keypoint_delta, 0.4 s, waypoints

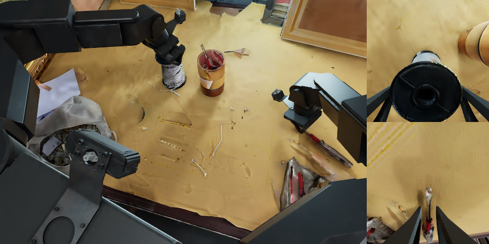R 285 740 352, 19 96 -21, 76 -1 65, 20. L -117 626 580, 15 98 15, 70 0 -71, 89. Base. Camera 759, -10 88 47, 99 11 0

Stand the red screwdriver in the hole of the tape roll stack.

R500500500516500513485500487 L502500500507499493492499508 B500500500
